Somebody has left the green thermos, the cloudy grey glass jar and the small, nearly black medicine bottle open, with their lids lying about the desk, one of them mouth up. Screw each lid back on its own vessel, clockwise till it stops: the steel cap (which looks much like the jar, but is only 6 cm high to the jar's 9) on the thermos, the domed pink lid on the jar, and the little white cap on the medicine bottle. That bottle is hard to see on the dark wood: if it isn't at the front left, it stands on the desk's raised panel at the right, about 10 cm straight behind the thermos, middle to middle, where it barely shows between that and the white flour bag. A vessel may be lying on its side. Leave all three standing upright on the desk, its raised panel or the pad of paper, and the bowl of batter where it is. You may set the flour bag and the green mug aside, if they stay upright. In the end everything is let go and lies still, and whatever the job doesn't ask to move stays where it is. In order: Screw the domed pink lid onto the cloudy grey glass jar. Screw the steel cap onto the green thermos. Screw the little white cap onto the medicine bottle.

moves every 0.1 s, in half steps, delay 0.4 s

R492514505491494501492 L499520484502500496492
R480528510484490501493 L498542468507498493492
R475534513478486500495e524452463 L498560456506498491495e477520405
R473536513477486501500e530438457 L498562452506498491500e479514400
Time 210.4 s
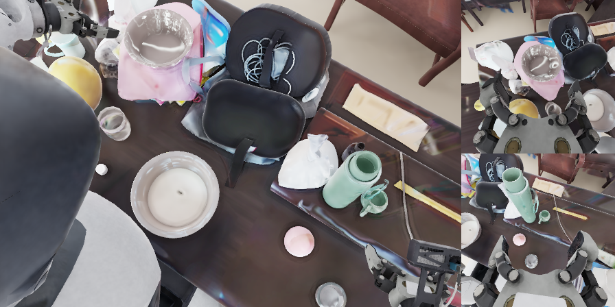C571 R581672263516557581598501479121e518680173 L429669392561558554568497426121e351681310

R473538510477486501500 L494558457504498495500
R473538513478486500500 L495558456505498492500
R473538513477486501500e538438481 L495558456506498491500
R474534512478486500500e539430480 L497560454503498493500
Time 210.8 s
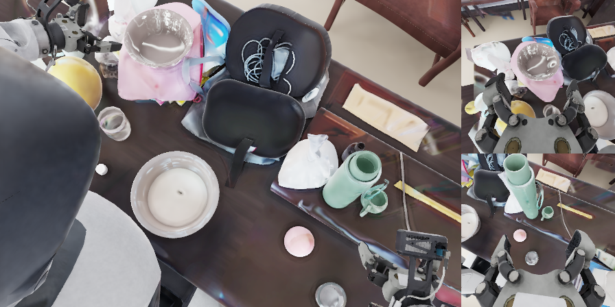C571 R578677265511565575599500486114e522675170 L429677386564551558568497427114e349684295

R474540507476484499500 L497558454505498492500
R472544508476486499500 L496560453506498491500
R475538509478488500500 L493560455503496493500
R475540509477486498500e539442508 L490560454503496493500
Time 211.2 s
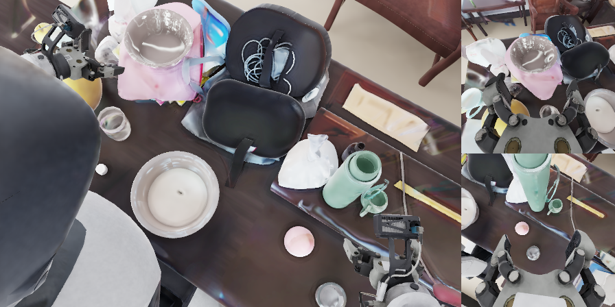C571 R573684268504575565600498495114e528665166 L429687378566544561569498427114e348686276

R474546507477486498500e544434512 L489560453506496494500
R473546503477486498500 L485560455504496495500
R473550503477486498500 L483558454503496493500
R474552505476486496500 L480560454506496494500
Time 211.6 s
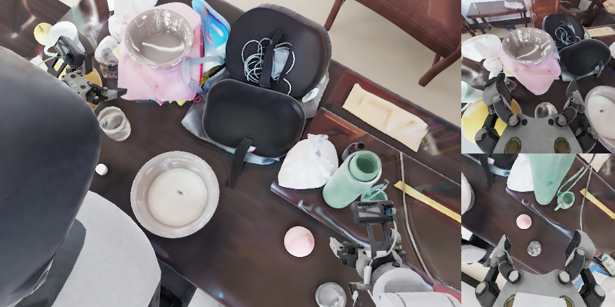C571 R567691270499585553600498505114e535655167 L428697369567536565570498428114e349683259

R475550502476488496500 L479558456504496495500
R474550500476488496500 L474556455502494496500
R471556499475486495500 L469554456505494497500
R473554498478486495500 L470552457502494496500
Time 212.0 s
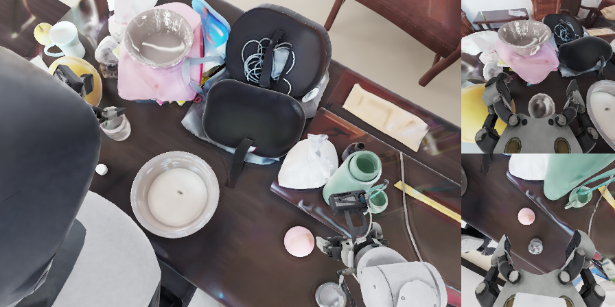C571 R563699271496591542599498513114e542645170 L426706362567529568571498430114e350678248

R473556496476486496500 L469552458502494496500
R473558496475488495500 L466550458505492497500
R475554495477488493500 L467550459503492498500
R483534496486490497500 L481532474
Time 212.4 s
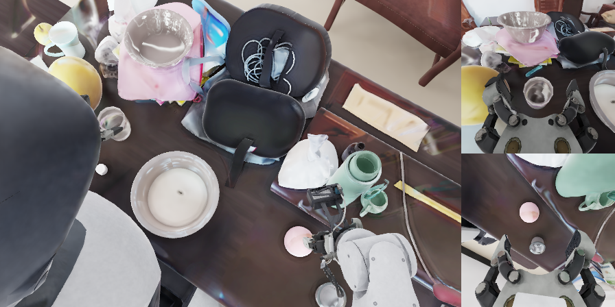C571 R557711273497597525597498523114e551632181 L420717353566522572574499433114e351673239

R489530498490494499500 L489524486502498499500
R490532499492496498500 L492522491
R490532499492494498500 L493526493502498499500
R492526498492496498500 L497518495
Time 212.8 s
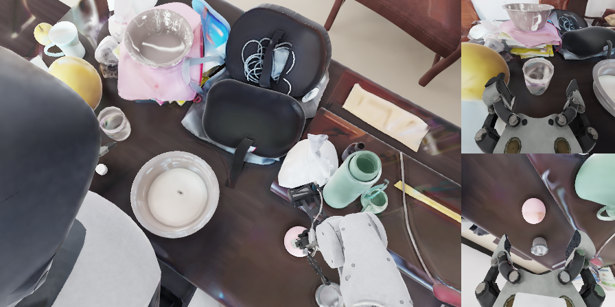C571 R552721272498599511595498530114e557621196 L414726345563517576577500436114e352670236

R494520499494498499500 L497516495502498499500
R494516502496498500500 L497512495
R496514500497498499500 L498510497
R498512501496498498500 L499508498502498499500
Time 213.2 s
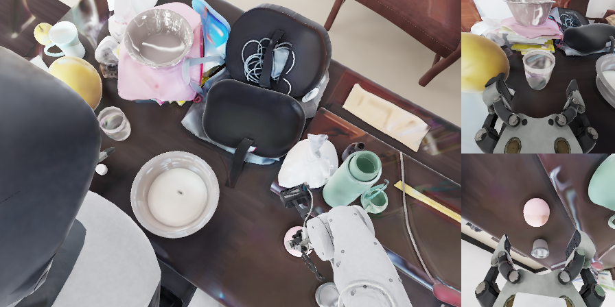C571 R550726272499600506594499533114e558620203 L412729344562516577578500437114e352670236

R497512499 L499508498
R497510502 L500510496
R496510500497498499500 L498508497
R498506501 L501506497
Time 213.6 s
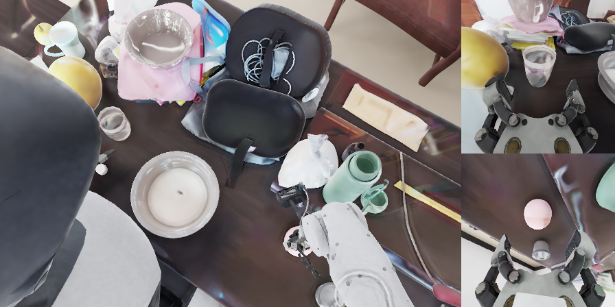C571 R549730272499600503594500535114e559620208 L411732343561514578579500438114e353671236

hold
hold
hold
hold
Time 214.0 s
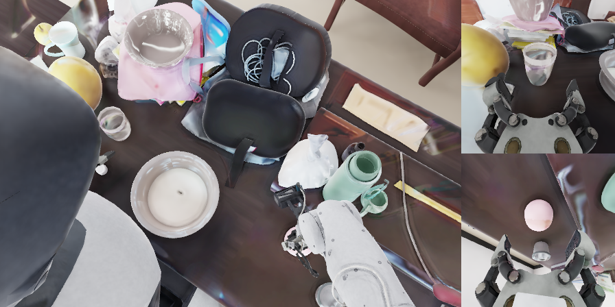C571 R548732272500600501594500535114e559620211 L410733342561514578579500439114e353672237

R500524500 L511506514
R499546498 L523512528
R497558492 L530514536
R498558494 L530516536
R498548494 L527514530
R500540496 L521510525
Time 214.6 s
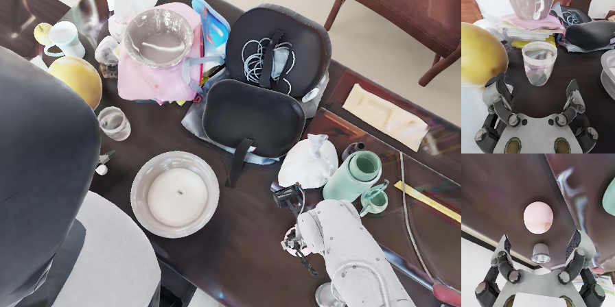C571 R548734273500600501593499535114e559620212 L411734343561514578579500439114e353673237

R499532498 L515508519
R501526497 L514508517
R501520497e497496525 L511506514
R501516497e497492525 L509504511
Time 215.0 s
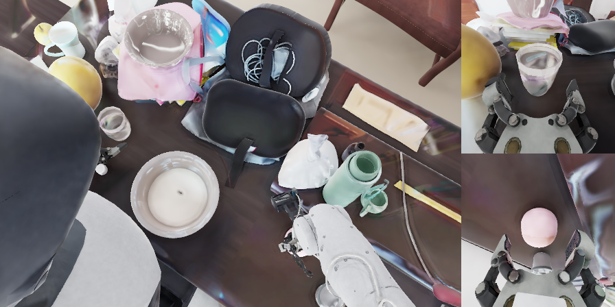C571 R548745272500600501594500535114e559625218 L417737350561514578579500439114e357679243

R503508498499498498460 L504504507500500500460
R502502499500500500460 L501502502500500500460
R502500499500500500460 L500500500501500502460
R502500499500500500460 L500500500501500502460
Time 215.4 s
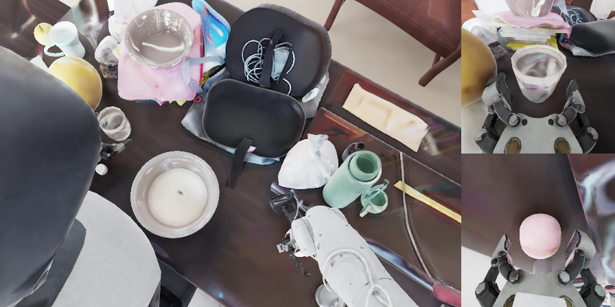C571 R547750272500600501594500535114e559626222 L420738353561513578579500439114e358681245

R501500497500500500460 L500500500500500500460
R501500497500500500460 L500500500500500500460
R499500498500500500460 L500500500500500500460
R496472500 L500482500
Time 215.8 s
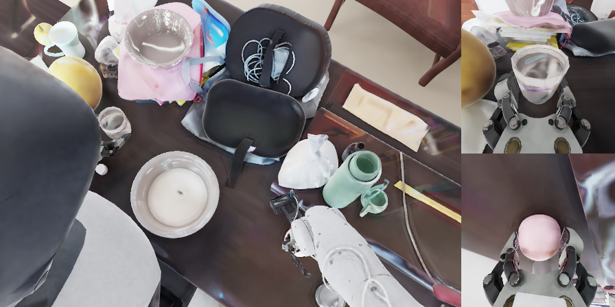C571 R548751272500600501593500536082e559626223 L420739354560513579579500439080e359682246

R490442504501498502490 L500462500
R469442522509496511490 L502458496505502504490
R451456531514496515490 L506466494507504507490
R442462532515496516490 L509474492508506509490
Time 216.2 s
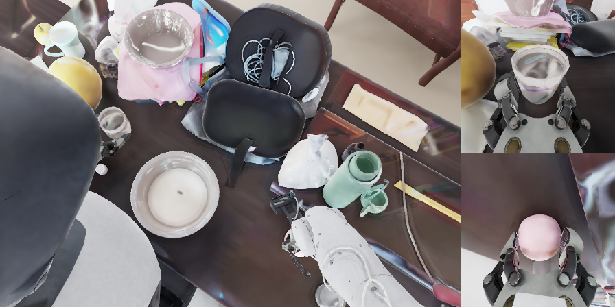C571 R548750271500600501593500536082e559625223 L420739354560514579579500439080e358682245

R462476522511496510490 L506480494506506506490
R460482523512496511490 L506488494506506506490
R445480528515494516490 L509490492508506509490
R434476535516494518490 L511488491511506510490
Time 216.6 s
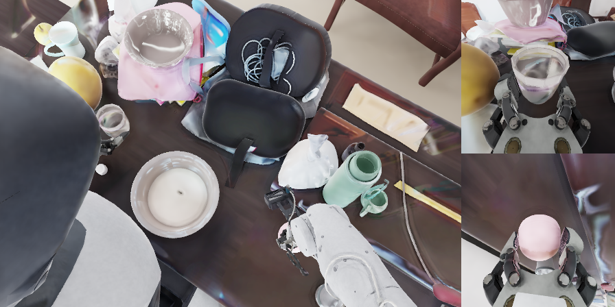C571 R542741274494600505592503538082e559622218 L421733353561514578578504438080e357679243

R459484521509496511490 L507492493506504506490
R458486520509496511490 L506494494506506506490
R445484528512496516490 L509494492508508509490
R432480531515496519490 L511492491508508509490
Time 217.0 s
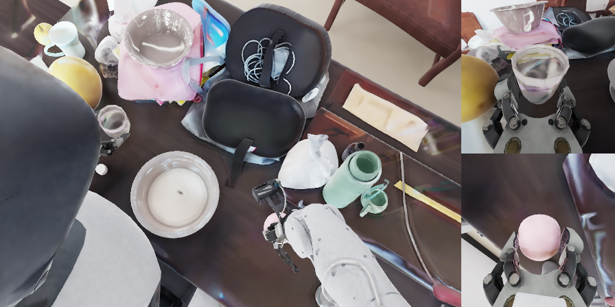C571 R531736280483597515590509542082e559622215 L423730351564514576575513435080e355678243

R458488520509498511490 L508494495506504506490
R456488521506498510490 L507494496506504506490
R444482531509500513490 L510494494508506509490
R433478536511500514490 L513494491509506511490
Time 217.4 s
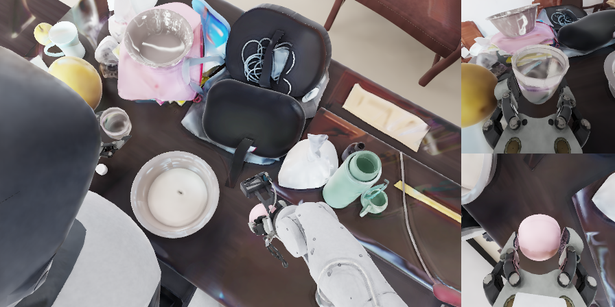C571 R521733286473593523588514546082e559622215 L425729350566514574571520432080e353677243

R456486521508500509490 L510496494506504506490
R455486519505500508490 L508494495506506506490
R446482530505504511490 L510494494508506509490
R433476536506504513490 L513494491511506510490
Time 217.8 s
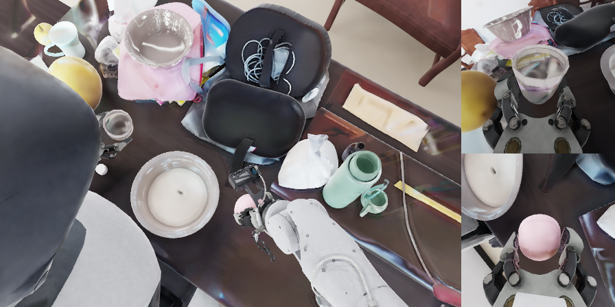C571 R511730291465589529587519546082e559623218 L426728348568514572567528431080e352677244

R456486524505502508490 L510496494506504506490
R455484522503502508490e495490537 L510496496506504506490
R447480532502508511490e491488546 L514496496508506509490
R438476537504508510490 L517494494508506509490
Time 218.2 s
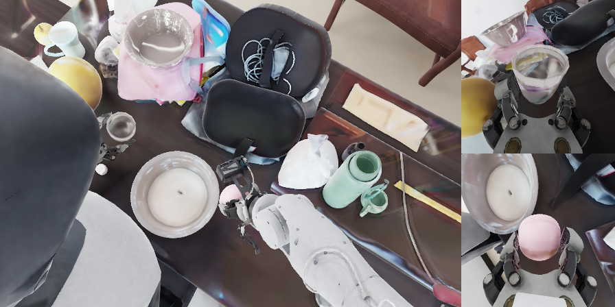C571 R503727296460586533586522545082e559624221 L428728347570515570563534430080e351676244

R457484523502504506490 L512492497506504506490
R454484520502504506490 L512494497506504506490
R447480532501510509490e487492546 L515496498510504508490
R433474536500510512490e482490557 L519494497511506510490
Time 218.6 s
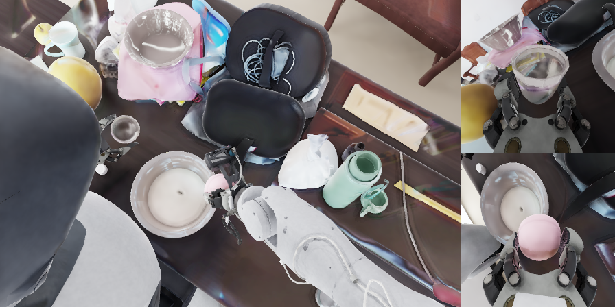C571 R492723303456581538587528541082e558624229 L431728346571516568558542430080e350676245

R457484523500506504490 L513494499507504507490
R457482525500506504490 L513494499507504507490
R447478532498512508490 L518494498508504509490
R435472539499512510490e475496554 L522494498510504508490
